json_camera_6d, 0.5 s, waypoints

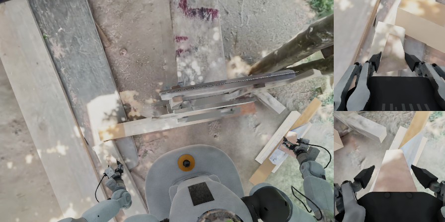R 770 171 1415, 12 -44 89, 97 24 -1, 92. L -333 324 1414, -33 -43 84, 80 -59 2, 61. Camera 1524, 0 -6 -100
{"right": {"position": [0.770, 0.171, 1.415], "rotation": [0.205, -0.866, -0.456, 0.972, 0.236, -0.011], "gripper": 0.092}, "left": {"position": [-0.333, 0.324, 1.414], "rotation": [-0.491, -0.683, -0.541, 0.804, -0.594, 0.019], "gripper": 0.061}}

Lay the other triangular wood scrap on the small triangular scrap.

{"right": {"position": [0.717, 0.171, 1.354], "rotation": [0.078, -0.847, -0.525, 0.997, 0.069, 0.038], "gripper": 0.092}, "left": {"position": [-0.282, 0.308, 1.336], "rotation": [-0.227, -0.823, -0.520, 0.972, -0.223, -0.071], "gripper": 0.021}}
